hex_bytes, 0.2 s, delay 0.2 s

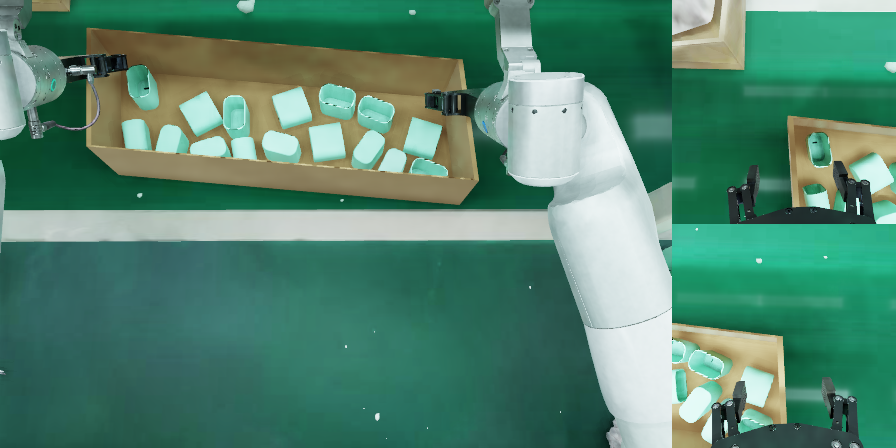R 166 720 316, -4 87 50, 100 0 8, 71. L -301 714 352, -4 86 50, 100 0 8, 71. Camera 856, 1 98 21, 100 -1 0

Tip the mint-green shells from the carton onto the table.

7F97D984A80F7FC8202ED8057F28417FE8137FB315
